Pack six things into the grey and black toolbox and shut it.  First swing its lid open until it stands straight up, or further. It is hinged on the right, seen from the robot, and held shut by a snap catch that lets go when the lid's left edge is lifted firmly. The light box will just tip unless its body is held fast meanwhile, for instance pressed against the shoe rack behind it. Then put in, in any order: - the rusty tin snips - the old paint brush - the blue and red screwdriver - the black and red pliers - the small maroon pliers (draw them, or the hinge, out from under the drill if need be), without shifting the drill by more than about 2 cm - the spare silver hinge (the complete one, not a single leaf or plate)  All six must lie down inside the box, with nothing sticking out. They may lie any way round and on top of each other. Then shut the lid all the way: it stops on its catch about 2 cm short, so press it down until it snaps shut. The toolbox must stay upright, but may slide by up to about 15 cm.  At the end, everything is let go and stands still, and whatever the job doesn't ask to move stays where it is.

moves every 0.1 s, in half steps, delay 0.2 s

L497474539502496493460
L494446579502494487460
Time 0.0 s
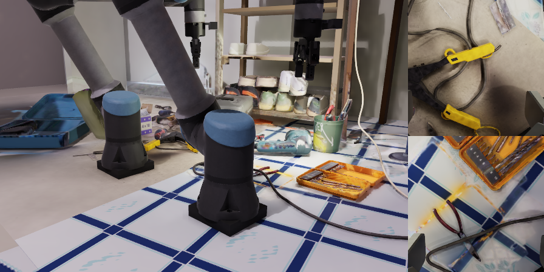C516 R573531500500600500505500400085 L495529583502600500505500400085

L490426610502492482460
L489426608502492482460
L489428608502490480460
L489428608502490480460
L489428608502492480469
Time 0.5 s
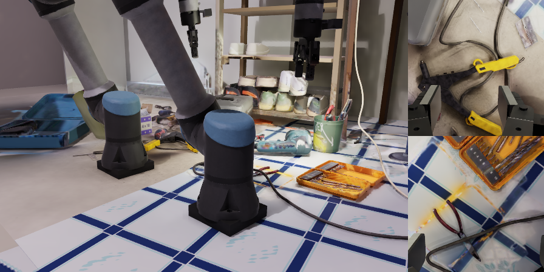C516 R573531500500600500505500400085 L493517601513599503510501401038

L489428608502492482482
L489428608502492482495
L489430608502490482500
L489430608502490482500
L490430610502490480500
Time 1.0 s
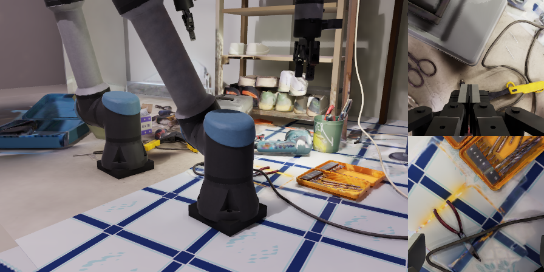C516 R573531500500600500505500400085 L491498628529595506518501402001

L493456570500494487499
L497484529
L499504498
hold
hold
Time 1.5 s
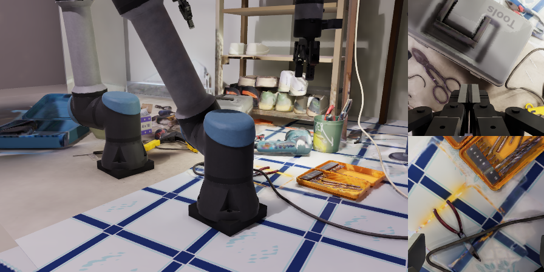C516 R573531500500600500505500400085 L490489642537593509523500403001

hold
R492478532504486494460
R487456564508472487460
R481438590512460481460
R481438590512460481460
R481438590513460483460
R482440591511460483460
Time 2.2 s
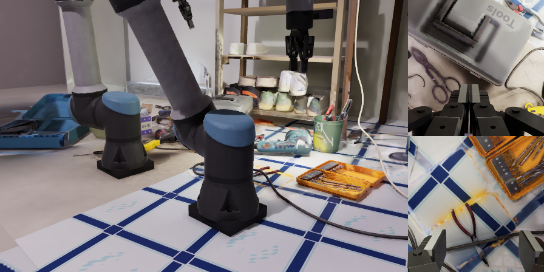C516 R571524511507600505522504402049 L489489642537593508523500403001

R482440591510460481470
R482438591510460481485
R481438590512460481500
R481438590513460483500
R479440590512460481500
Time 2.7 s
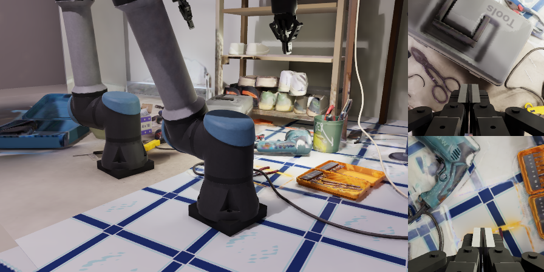C516 R567510531518597518552506415001 L489489642537593508522500403001

R479438590510460481500
R479438590510458481499
R481438590511460483499
R479440590513460483499
R479440590513460483499
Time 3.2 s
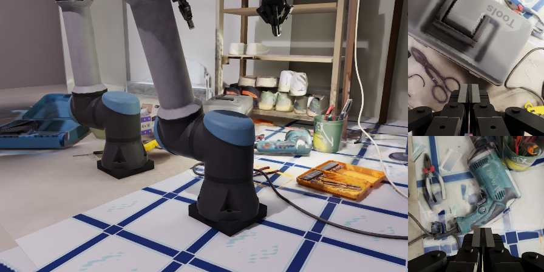C516 R562496552523591533576504436001 L489489642537593508522500403001

R487462558509474488499
R494482525502488495499
hold
hold
hold
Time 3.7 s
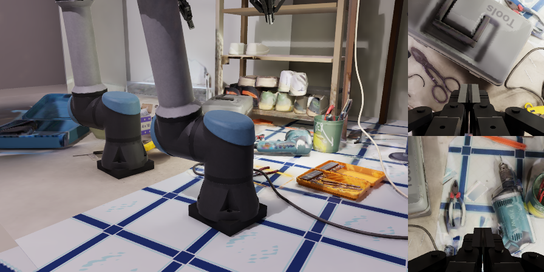C516 R559487565524587544588500453001 L489489642537593508522500403001

hold
L500500500500500500540
L500500500500500500540
L500500500500500500540
L500500500500500500540
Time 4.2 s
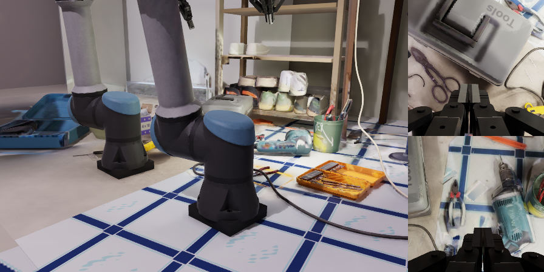C516 R559487565524587544588500453001 L489489642537593508522500403013

L500500500500500500540
L500500500500500500540
L500500500500500500538
L500500500500500500527
L500500500500500500516
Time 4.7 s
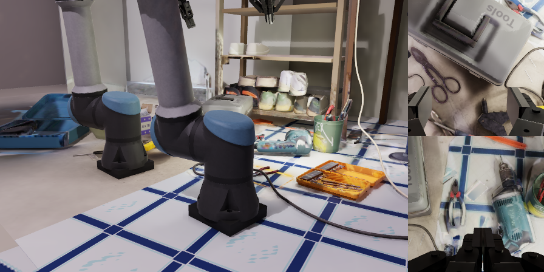C516 R559487565523587544588500453001 L489489642537593508522500403064

hold
hold
hold
L507508508500502500500
L526532531499508496500
L552570562494516489500
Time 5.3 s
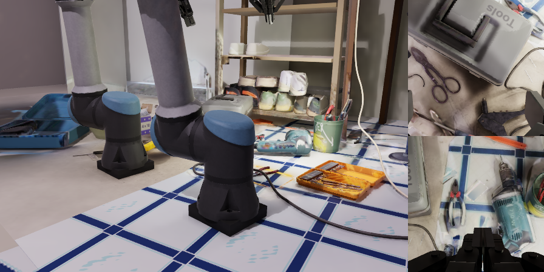C516 R559487565523587544588500453001 L490489642537593508522500403085

L573610593491524482500
L585648614489528476500
L585684627490532472500
L577712628492534467500
L562734620495532462500
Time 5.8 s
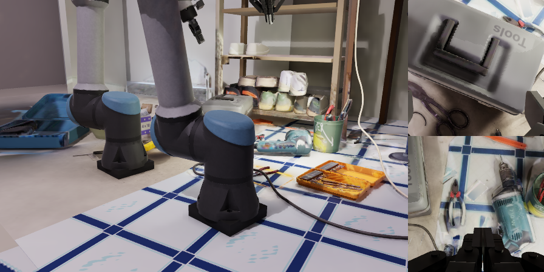C516 R559487565523587544588500453001 L503511659548588497507493400085

L544742605498530458500
L524744585499526456500
L506734564502522457500
L492708543503518461500
L485676524505512466500
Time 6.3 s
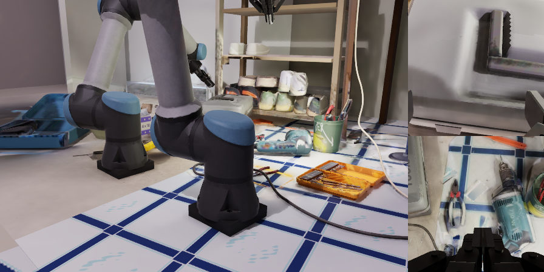C516 R559487565523587544588500453001 L515564683569569480480492402085

L483634512505508473500
L489582504505504483500
L492534503502502493500
L499506503
hold
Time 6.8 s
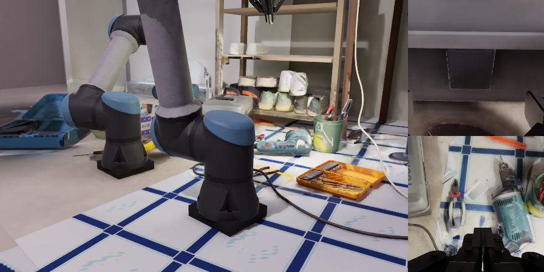C516 R559487565523587544588500453001 L512596687581553475471500404085

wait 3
L501498502
L503500501
L504500501
L506500500
L508498499
L508498497
L508500497
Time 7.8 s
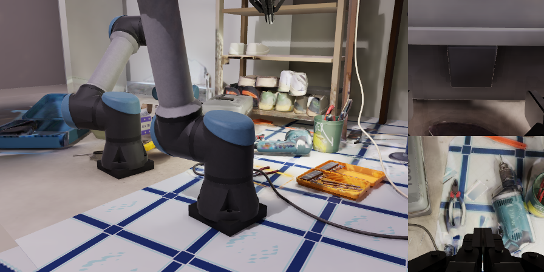C516 R559487565523587544588500453001 L513597687581553476471500404085

L508500497
L508500497
L508500497
L508500497
L509500497
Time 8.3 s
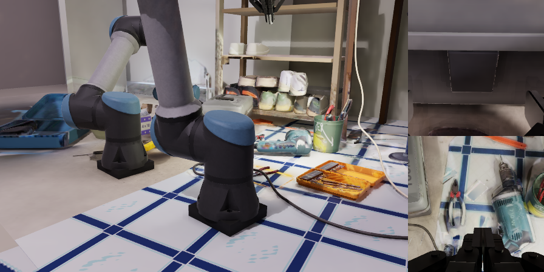C516 R559487565523587544588500453001 L514597687581553476471500404085

L509500497
L509500497
L508502497
L508502497
L507502495
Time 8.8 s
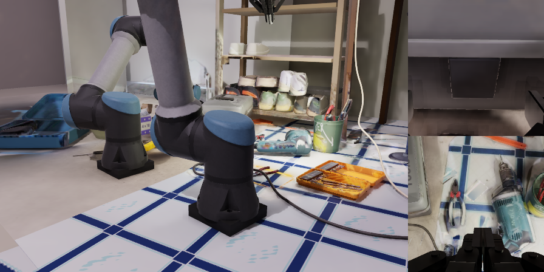C516 R559487565523587544588500453001 L515597687581553476471500404085

L508500497
L508500497
L508500497
L507500495
L507502495
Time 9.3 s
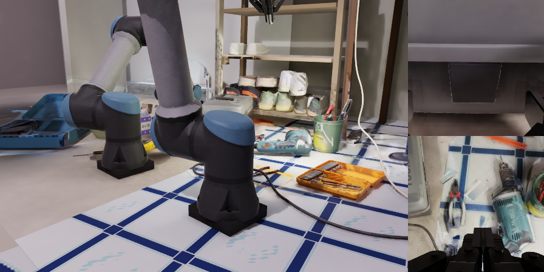C516 R559487565523587544588500453001 L516597686581553476471500404085

L507502495
L508502497
L508502497
L508502497500502500500
L508500497
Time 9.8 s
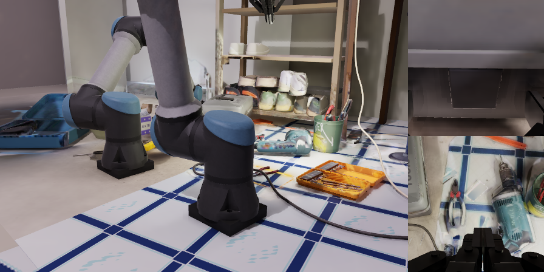C516 R559487565523587544588500453001 L517597686581553476471500404085

L508500497500504500500
L509500497
L509500497
L509500497500502500500
L509500497
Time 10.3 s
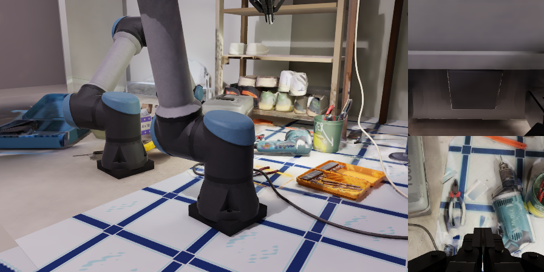C516 R559487565523587544588500453001 L518597686581553474470500405085

L510500499500504500500
L510500499
L508500499
L509500497500502500500
L509500497
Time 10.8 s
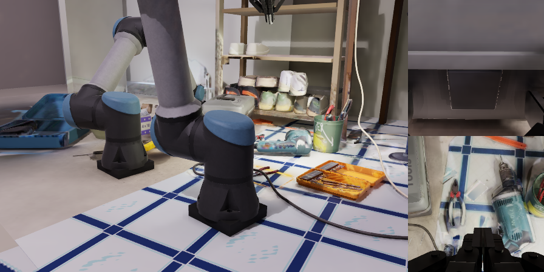C516 R559487565523587544588500453001 L520597686581553473468500405085

L509500497500504500500
L509500497
L509500497
L509500497500502500500
L510502499
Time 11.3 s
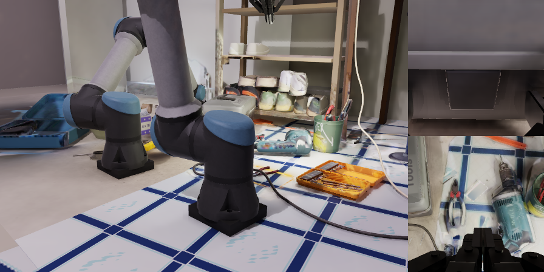C516 R559487565523587544588500453001 L521597686580553472467500406085

L510502499500504500500
L509500497
L509500497
L509500497500504500500
L509500497
